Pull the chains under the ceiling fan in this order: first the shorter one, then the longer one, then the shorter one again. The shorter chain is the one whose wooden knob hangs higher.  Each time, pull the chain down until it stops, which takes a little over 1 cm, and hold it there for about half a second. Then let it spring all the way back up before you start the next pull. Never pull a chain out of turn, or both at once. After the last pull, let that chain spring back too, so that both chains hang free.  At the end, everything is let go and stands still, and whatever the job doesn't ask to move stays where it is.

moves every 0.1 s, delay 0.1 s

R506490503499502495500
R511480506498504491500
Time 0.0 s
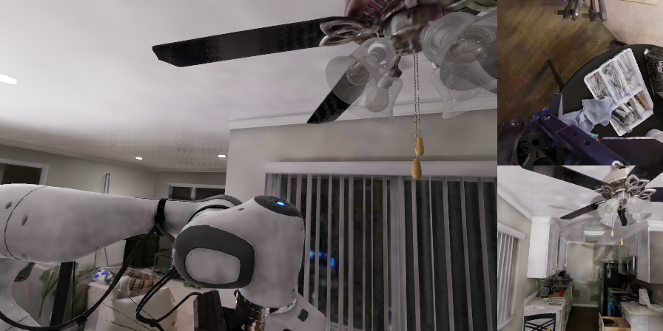C492 R508585356497596527474473593088e391532347

R520464512497507484495
R526450516496511479495
R528441519495512475493
R528439519495513474500
R528439518495514474494
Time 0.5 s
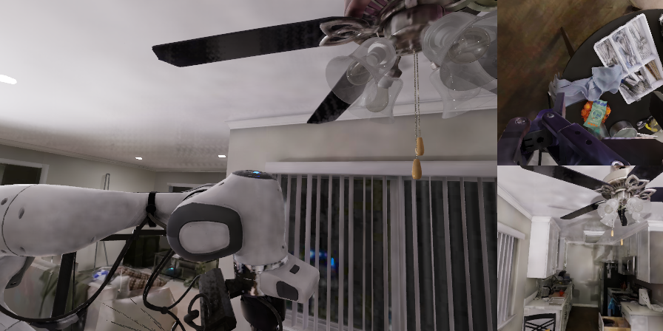C492 R518570361521596520477485596080e387535349

R528440517496514474500
R529441516496514474493
R530442515496514474500
R530442514495514475494
R530442513495514475500
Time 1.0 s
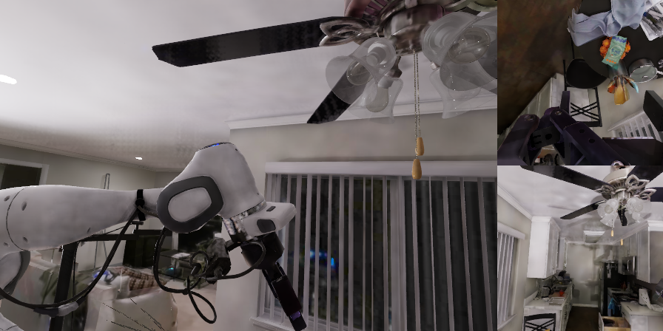C492 R529549369554583510489495599073e382538354

R530441512494514475495
R530441512494514475500
R530441511494514475495
R530440511494514475500
R531440512494514475494
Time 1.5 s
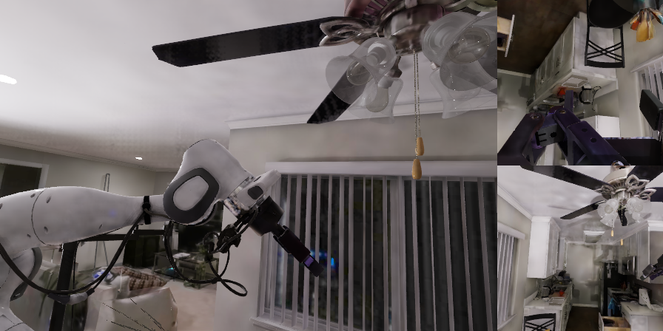C492 R540527375579561495503503600065e382539365

R532440512494514475500
R534440513494514476494
R535440513494514476500
R535439513494514475494
R536438514495514475500
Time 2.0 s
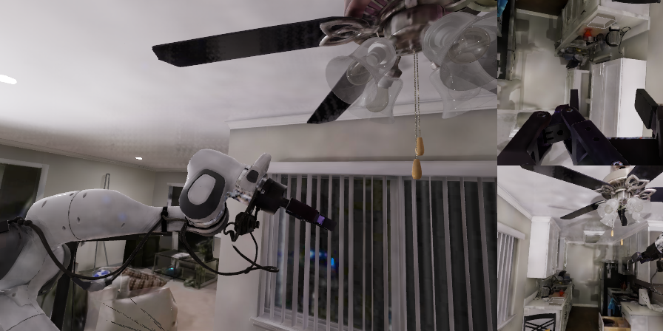C492 R552504381593529477522507597057e388538384

R535438514495514475493
R535437515495514475500
R534436515495513474494
R534436516494513474500
R529443513495512477500
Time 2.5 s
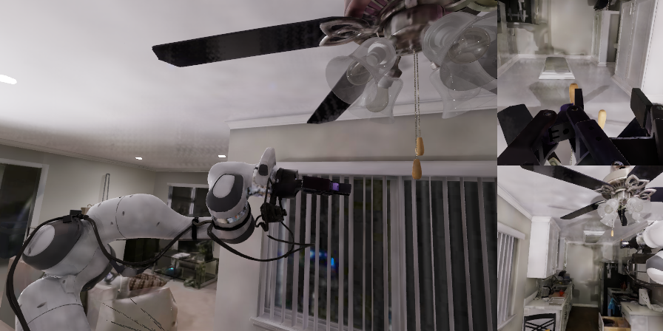C492 R564483387593498462538503593048e403540406

R523450512495511480500
R513465509496508486500
R506477507497505491500
R501487505499502495500
R499491504499501497500
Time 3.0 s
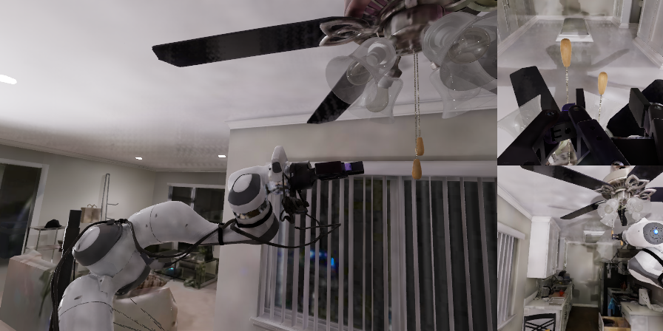C492 R569474389588485456545501589048e415544417

R499493503
R500494503
R500494502
R500496500
R501497500
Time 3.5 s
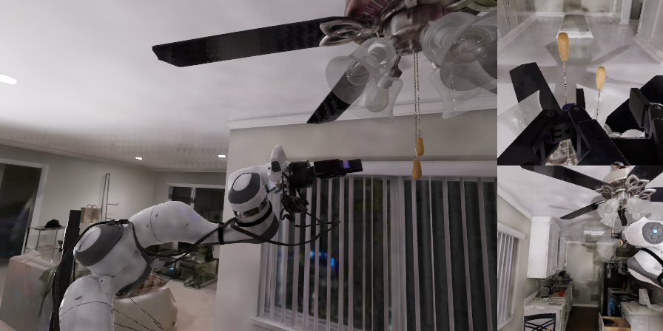C492 R569473390588483455545501589048e415544418

R501499500
hold
hold
hold
hold
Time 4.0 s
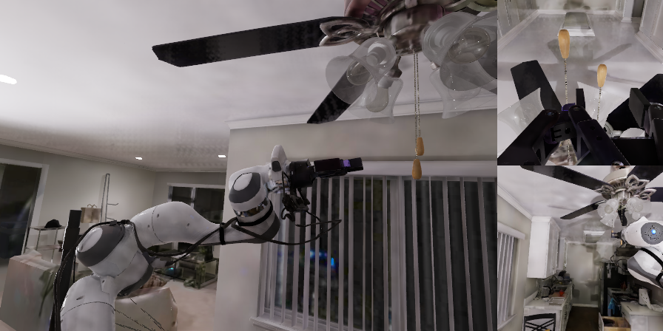C492 R569472390588483455546501589048e419544418

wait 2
R515492495
R529484490
R551474482
R569467476
R575468472
R574469472502497500500
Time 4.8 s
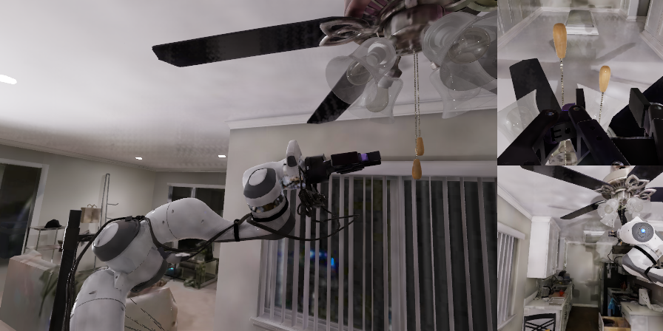C492 R584467384586482453548502588048e430540417

R559476478502496500500
R546482485502496500500
R528487495502496500500
R516491501501497500500
R508493505501497500460
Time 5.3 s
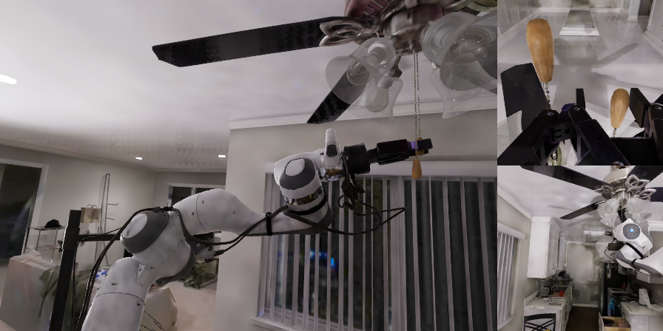C492 R600462375587482454547500588048e447533410

R504496505501498501460
R504497504501498501460
R503498502501498501464
R504498500501499501473
R503498500501499501482
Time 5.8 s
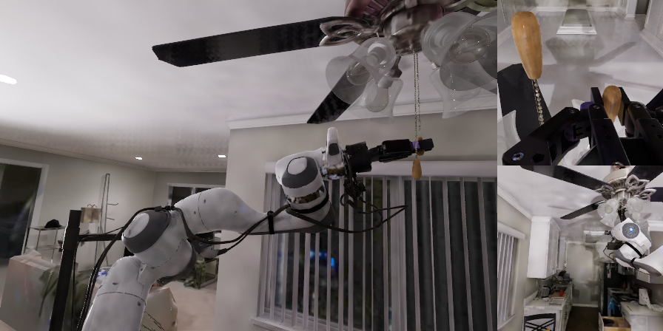C492 R601461376587482455546500589016e448533409

R503510500500499501485
R502521500500499501485
R502530500500499501485
R502540499
R501539499
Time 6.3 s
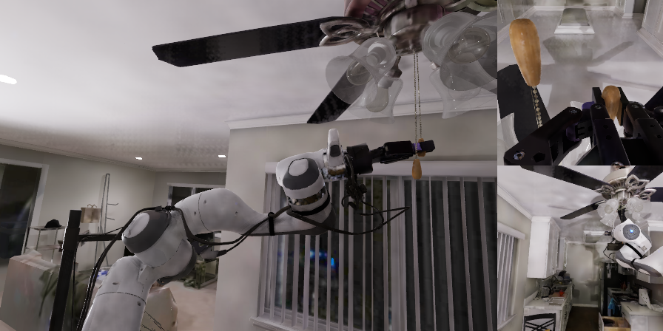C492 R602464377588481457544500590016e448533410

R499536500
R500534498502502503490
R500534497502502503490
R501534496502502504490
R501534495502502504490
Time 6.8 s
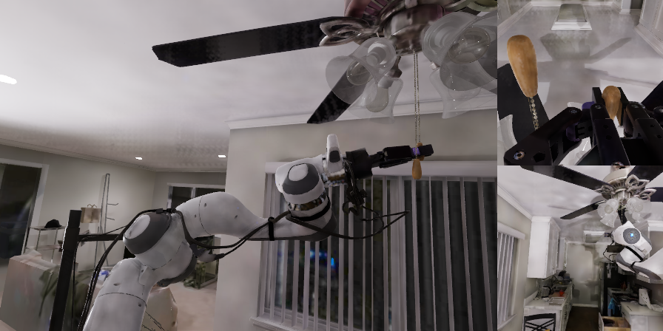C492 R601464378588479457544500590016e448534411

R502534495502502504490
R502534495502502504490
R502534495502502504490
R502534495502502505490
R502523495503502505490
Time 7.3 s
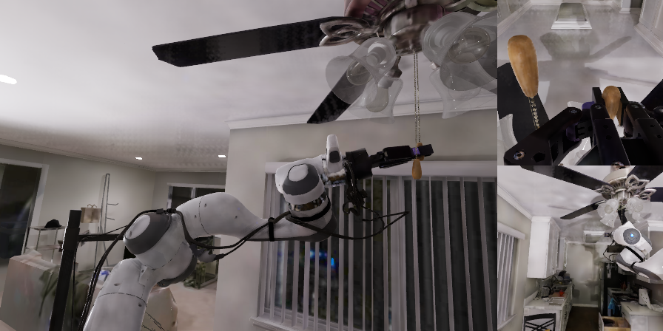C492 R601464378588478457544500590016e448534411

R502512495503502505490
R502504495503502505490
R502495495503502505490
R502495495502502505531
R503497495502501505531
R502503496501501505531
R498503501500500504522
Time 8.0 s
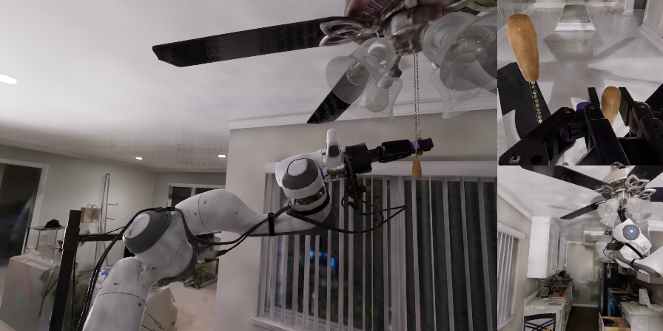C492 R601461377587480455545498589033e448533410

R486504508499500504514
R476506513499500504505
R461514510499501504500
R449522503500502504500
R446533485500503503500
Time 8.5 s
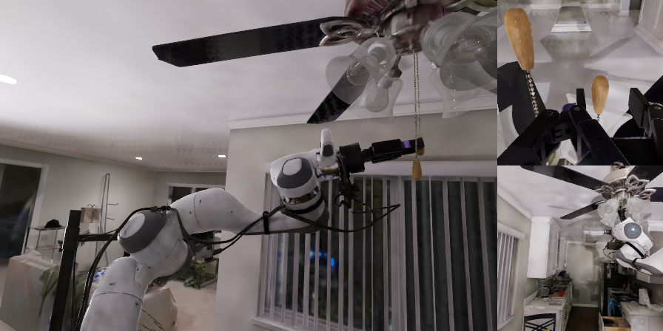C492 R595462381588481457543499590047e442534411

R446541469499503503500
R461541461499502502500
R475539459
R495530466
R509521473
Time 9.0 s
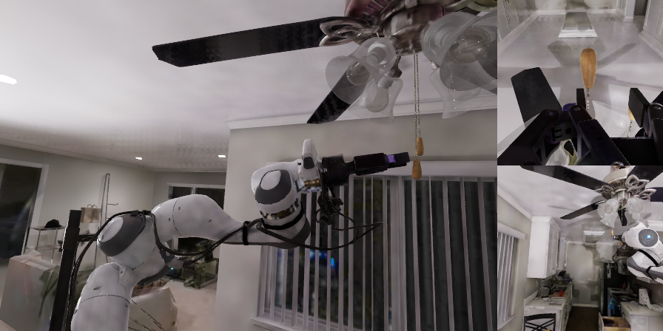C492 R585474370588483456545498589047e432536414

R513511481
R516505486
R512503491
R509499496
R505498499500499500460
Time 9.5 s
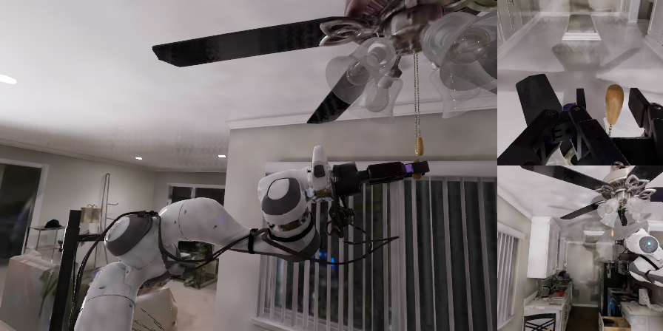C492 R590477364587483454546500589046e436536414

R503497501500499500460
R503498501500499500460
R502498500500499500466
R502499499500499500474
R502499499500499500483
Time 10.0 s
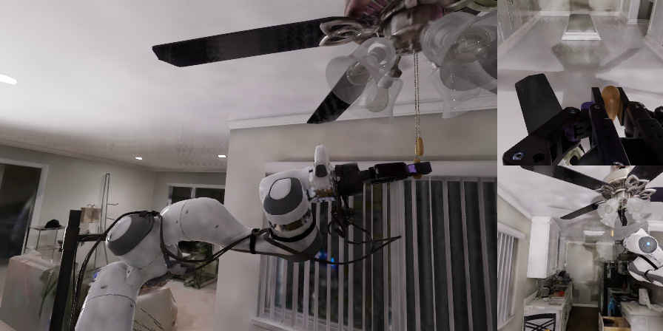C492 R590477365587483455546500589016e437536414

R502510499500499500485
R502521499500499500485
R501531499500499501485
R499540498
R498540499
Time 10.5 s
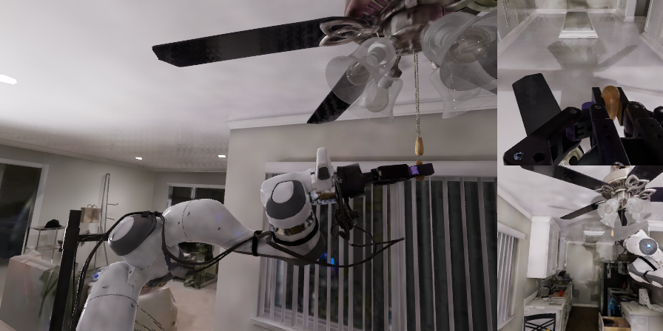C492 R591479365588481457544500590016e438537415

R497537499
R497534498501503502490
R498534497501503503490
R498534497501503503490
R499534496501503504490
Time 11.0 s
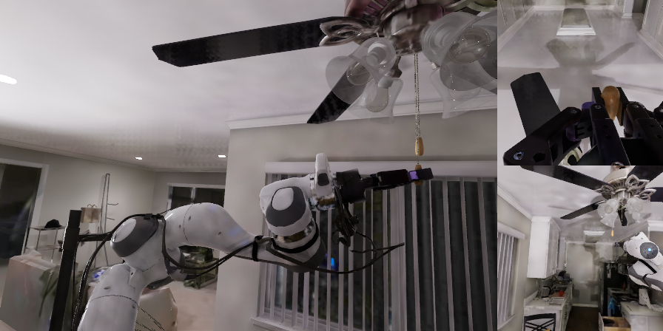C492 R591480365588479457544500590016e438538416

R499534496502502504490
R499534496502502504490
R499534496502502504490
R499534496502502504490
R499523496502502504490
R499512496502502504490
R499504496502502504490
R499496496502502504490
R499495496502502504531
R499497495501502505531
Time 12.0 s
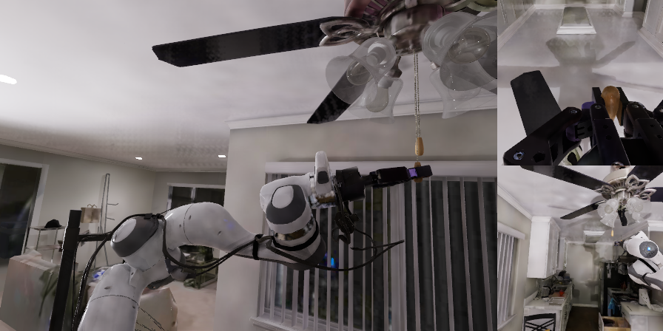C492 R591477366588479457544500590016e438538416

R496503496501502505530
R493504500501502504522
R481502507500501504513
R470499512500501503500
R467491520500502503500
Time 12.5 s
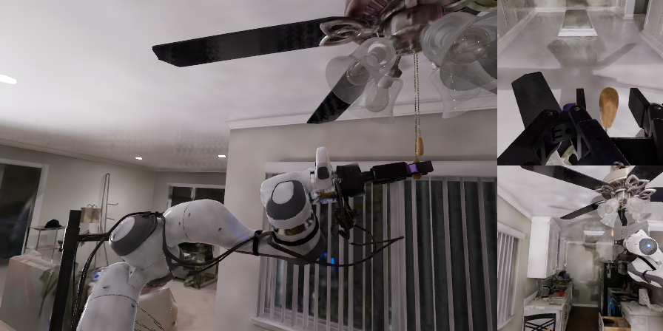C492 R589475368588480457543499590047e436537415

R467487526500502503500
R482479534500503503500
R496471539499503503500
R517468528499503502500
R534469515499503502500
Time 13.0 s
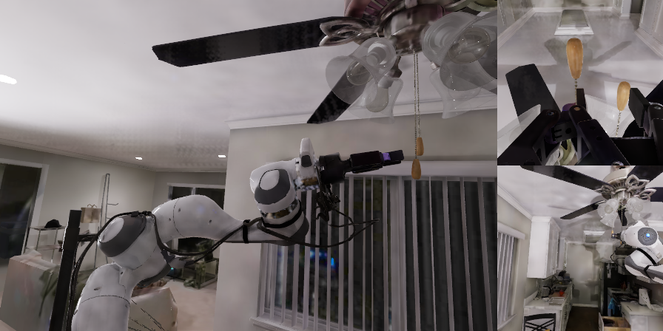C492 R585467380588481457544500590047e434536414

R542477497500502502500
R543483485
R534488483
R525492487
R515495495
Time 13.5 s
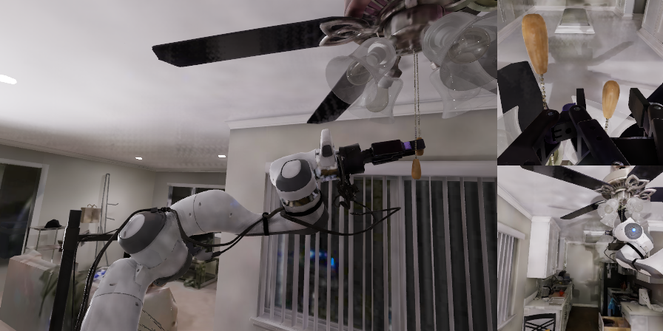C492 R599462377588482456545500589047e445534411

R509497500
R504499502500501501460
R502500502500501501460
R501501501500501502460
R501502501500501502465
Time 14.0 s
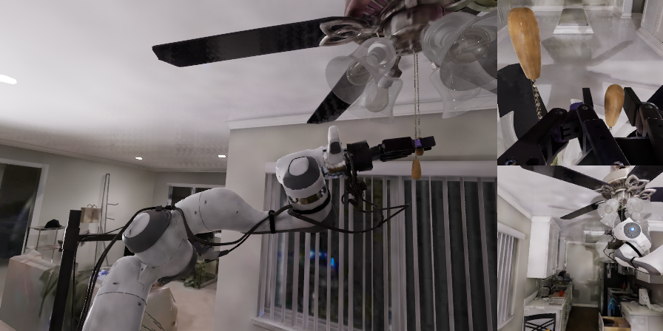C492 R601461376588482456544500590022e449532409

R501502500500501502474
R501502500500502502483
R501513500500502502485
R501525500500501501485
R501534499500501501485
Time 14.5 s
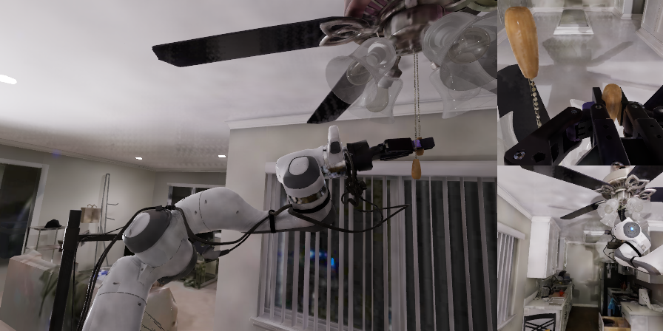C492 R601461377588482456545500590016e449533409

R501543499
R500542499
R499538500
R499537498
R499537496502502502490
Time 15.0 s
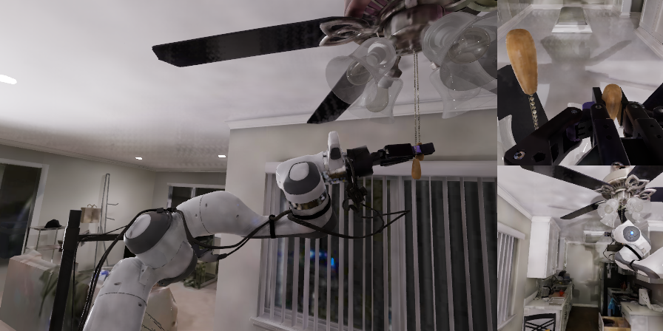C492 R601463377588480457544501590016e448534411

R500537496502502502490
R500537496502502503490
R501537496502502503490
R501537496502502503490
R501537496502502503490
R501537496502502503490
R501526495502502503490
R501515495502502503490
R501507496502502503490
R501499496502502503490
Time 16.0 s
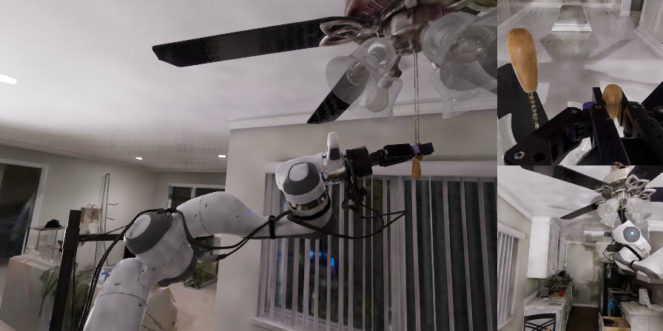C492 R601463377588480457544501590016e448534410

R501497496502502503531
R502497496502501503531
R500502497501501502531
R497503500500500502522
R484505507500500501514
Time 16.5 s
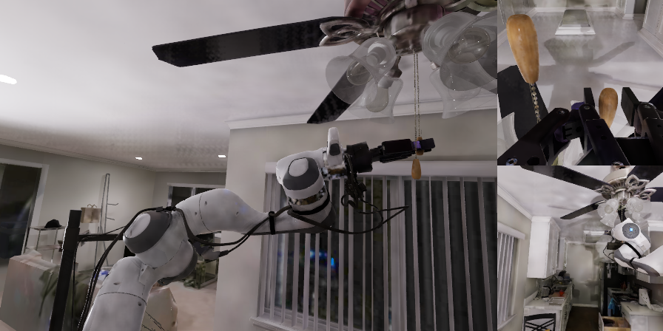C492 R601462377588482455545499589041e447533410

R473507513500500501505
R459510519
R448513520
R449514516
R453514511
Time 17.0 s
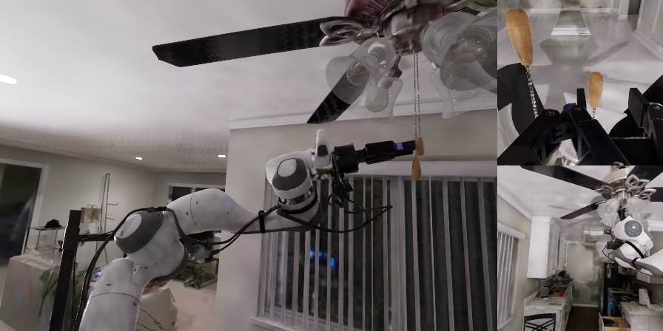C492 R592463385589483457543500590047e441534412

R466512502499503500500
R476510495499503500500
R483507491
R486505491
R487503492
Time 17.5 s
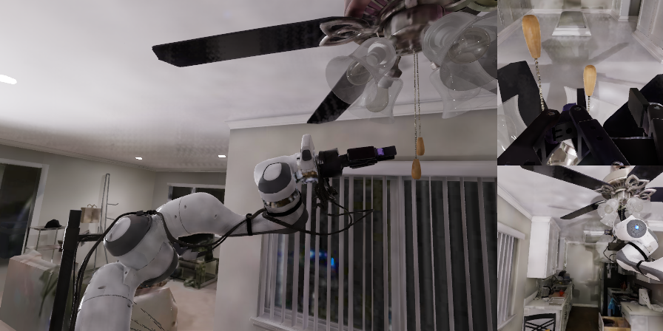C492 R587465387588483456544500590047e434537415

R487502494
R488503496
R491503499
R495502500
hold
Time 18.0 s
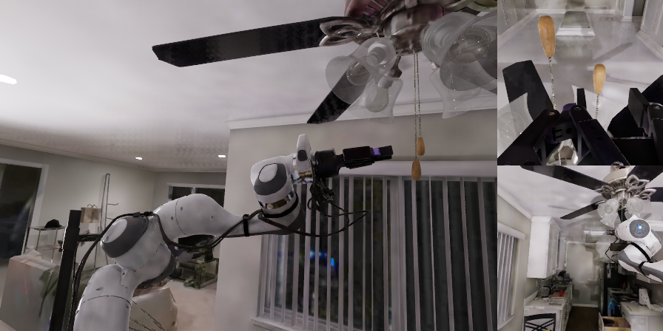C492 R583466385588483455546500589047e432538416

hold
R503499500
R503498500
R502498501
R502498501
R502498501
R503498500
R503499500
R503499500
R502499500
R502499500
R502499500
R502499501
R502499501
R501499501
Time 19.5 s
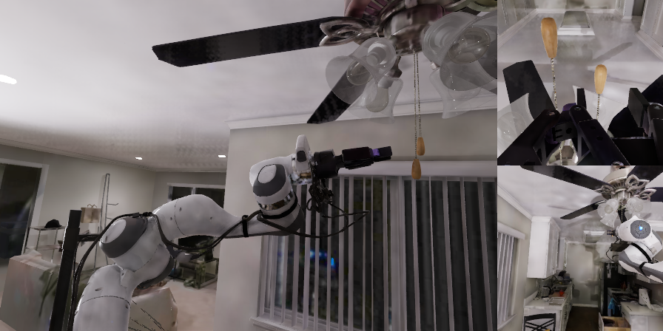C492 R583466385588483455546500589047e431538416

R501499502
R501499502
hold
hold
hold
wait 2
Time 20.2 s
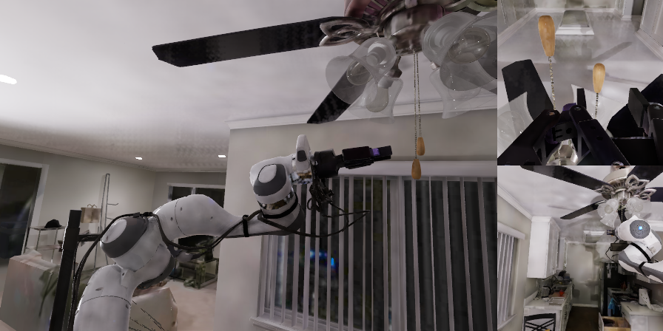C492 R584465386588482455545501589047e432538416

hold
hold
hold
hold
hold
